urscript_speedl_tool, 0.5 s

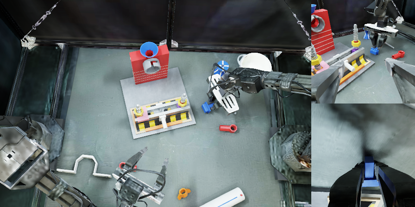R 214 927 345, -13 99 -6, 40 -1 -92, 11. L -2 758 125, 50 8 86, 87 -4 -50, 58. Camera 943, 0 93 36, 100 0 0

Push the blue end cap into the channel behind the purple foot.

speedl(in_tool([-0.081, -0.032, -0.112, 0.03, 0.21, 0.26]), a=5) # right
rq_move(255) # right
speedl(in_tool([0.000, 0.000, 0.000, 0.00, 0.00, 0.00]), a=5) # left
rq_move(5) # left
